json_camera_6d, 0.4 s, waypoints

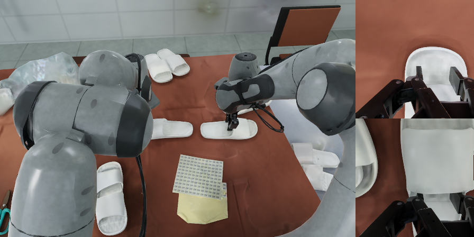R 216 25 1070, 0 66 75, 3 75 -66, 42. L -141 32 1065, 0 66 75, 3 -75 66, 42. Camera 860, 0 -66 -75
{"right": {"position": [0.216, 0.025, 1.070], "rotation": [1.000, -0.018, 0.019, 0.026, 0.751, -0.660], "gripper": 0.042}, "left": {"position": [-0.141, 0.032, 1.065], "rotation": [-1.000, -0.021, 0.018, 0.028, -0.748, 0.663], "gripper": 0.042}}

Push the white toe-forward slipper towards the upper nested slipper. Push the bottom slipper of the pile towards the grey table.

{"right": {"position": [0.277, 0.026, 1.069], "rotation": [0.975, -0.167, 0.148, 0.223, 0.731, -0.645], "gripper": 0.042}, "left": {"position": [-0.078, 0.037, 1.061], "rotation": [-1.000, 0.000, -0.002, -0.001, -0.752, 0.659], "gripper": 0.042}}
